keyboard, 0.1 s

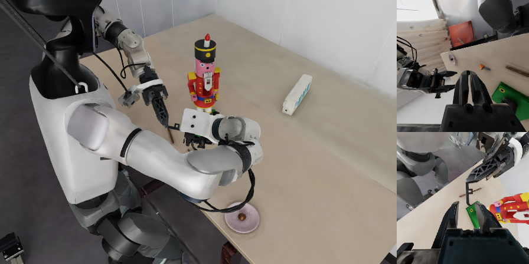R -21 502 538, -62 55 56, 18 -60 78, 31. L -86 508 572, 35 65 -68, -15 75 64, 5. Camera 624, 0 69 73, 100 0 0

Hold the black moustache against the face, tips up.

R> d3 f1 s4 k1 e2 j1 z2 L> d5 r6 w4 i3 x5
